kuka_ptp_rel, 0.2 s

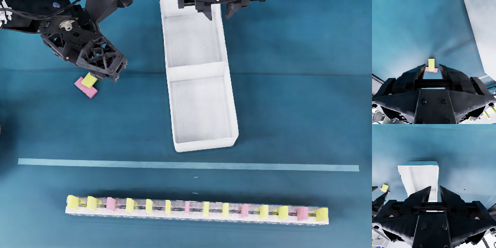R joints -31 30 -13 1 72 53, 247 -45 98, 1 1 -100, 11 -99 -1, 24. L joints 31 5 37 0 46 -31, 161 197 38, 1 -2 -100, -49 -87 1, 40. Camera -167 6 798, 27 1 -96, 1 -100 -1

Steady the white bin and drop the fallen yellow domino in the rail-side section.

R: PTP_REL {A1 0.07, A2 0.66, A3 1.27, A4 -0.03, A5 -2.18, A6 0.00}
R: GRIP(22.7)
L: PTP_REL {A1 0.06, A2 1.74, A3 0.31, A4 0.08, A5 -1.95, A6 0.04}
L: GRIP(39.5)
